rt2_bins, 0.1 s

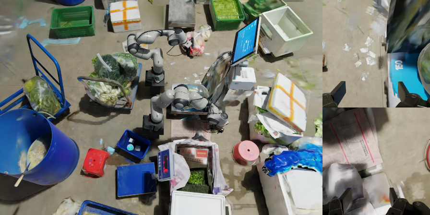R 595 -422 382, 0 -5 -100, 94 -33 1, 67. L 345 359 657, 43 2 -90, -2 -100 -3, 88. Camera 50 -1195 2413, 0 45 -89, 100 2 1

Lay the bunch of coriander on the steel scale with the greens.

0 122 112 136 128 129 119 49 128 128 128 128 128 128 0
